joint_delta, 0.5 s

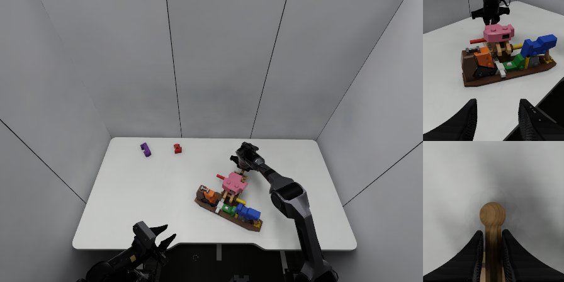R joints 27 138 -114 -19 62 61, 490 -129 47, 27 -15 -95, -45 -89 1, 13. L joints -28 10 -16 -19 38 21, 123 184 216, 65 -62 -44, -69 -73 1, 34. Camera -101 59 970, 63 -2 -77, 0 -100 2

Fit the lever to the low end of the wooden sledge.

R509490529493477520487 L500500500500500500501
